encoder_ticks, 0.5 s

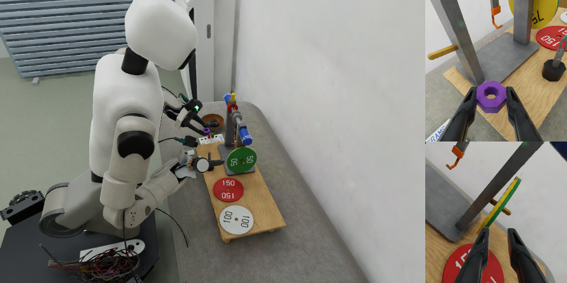R joints 8 -20 34 -27 -37 -15 22, 228 -81 167, 97 20 -16, 26 -77 59, 14. L joints -9 47 -39 -16 -24 -1 -1, 232 113 141, 68 -65 -35, -72 -68 -14, 26. Camera 41 -712 827, 19 73 -66, 97 -25 0
2137,1815,2430,1736,1624,1873,2295,14,1944,2587,1607,1871,1778,2031,2034,26

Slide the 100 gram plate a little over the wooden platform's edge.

2096,1722,2387,1786,1567,1994,2167,14,1944,2587,1607,1871,1778,2031,2034,0
